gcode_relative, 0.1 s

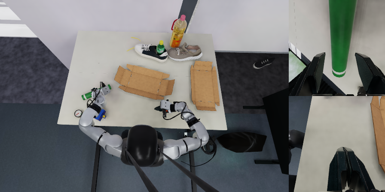R 245 -73 89, 2 86 -51, 100 -3 -1, 0. L 338 342 59, 40 38 -84, -74 -40 -53, 48. Camera 14 4 1000, 33 0 -95, 6 -100 2

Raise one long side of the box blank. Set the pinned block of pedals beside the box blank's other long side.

T2 G91 G1 X-0.9 Y-0.4 Z3.6 A0.0 B0.0 C0.0 S47.8
